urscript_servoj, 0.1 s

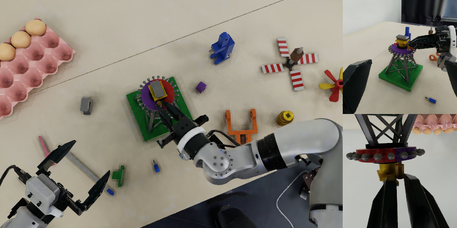R joints -82 -45 98 -19 -97 24 60, 352 -2 137, 92 30 -25, -31 95 3, 8. L joints -13 52 16 -10 -50 19 -57, 283 161 194, 51 -86 -5, -86 -51 0, 81. Camera 141 53 829, 26 -9 -96, -33 -94 0
servoj([-1.4382, -0.7910, 1.7149, -0.3247, -1.6999, 0.4192, 1.0515]) # right
rq_move(230) # right
servoj([-0.2282, 0.9150, 0.2783, -0.1810, -0.8674, 0.3254, -0.9903]) # left
rq_move(1) # left

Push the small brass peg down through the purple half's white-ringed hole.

servoj([-1.4326, -0.7882, 1.7327, -0.3148, -1.6929, 0.4153, 1.0378]) # right
rq_move(255) # right
